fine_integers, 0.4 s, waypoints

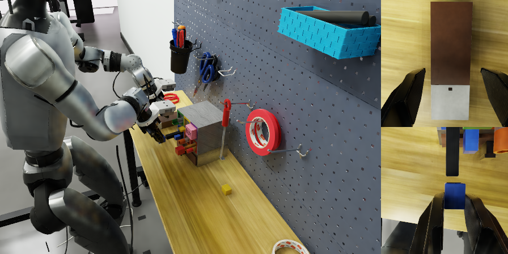R 249 51 67, 40 11 -91, 27 -96 0, 18. L 290 232 56, 40 10 -91, 26 -97 0, 61. Camera 162 -711 605, 20 81 -55, 97 -24 0
24890,5096,6701,-29849,-4092,-6425,1840,28998,23167,5621,-29951,-3909,-6431,6055

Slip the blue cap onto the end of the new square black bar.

25485,5447,6658,-30011,-4171,-6357,424,29012,23196,5624,-29944,-3910,-6428,6018
